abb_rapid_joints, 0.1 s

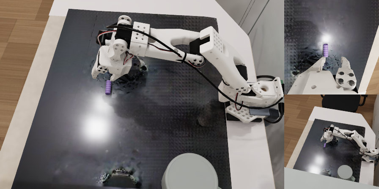R joints 3 43 -51 81 9, 311 -14 65, 29 -1 -96, 96 6 28, 32. Camera 210 260 526, 3 -45 -89, -100 -6 0
MoveAbsJ [2.7,43.1,-51.3,81.1,8.8], vmax, fine, tool0;
g_MoveTo 32.3;

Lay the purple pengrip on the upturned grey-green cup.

MoveAbsJ [2.8,49.5,-52.4,79.4,8.9], vmax, fine, tool0;
g_MoveTo 33.2;
